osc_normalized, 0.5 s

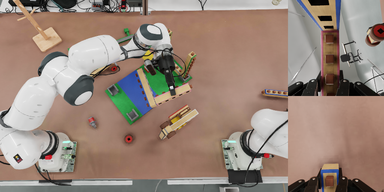R 285 -891 37, 0 1 -100, -99 13 0, 32. L 187 -108 336, -99 -17 -5, 9 -27 -96, 32. Camera -87 15 1036, 35 1 -94, -1 -100 -1

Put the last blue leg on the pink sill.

[0.002, 0.001, 0.001, 0.000, 0.000, 0.000, 1.00, 0.000, 0.000, 0.000, 0.000, 0.000, 0.000, 1.00]
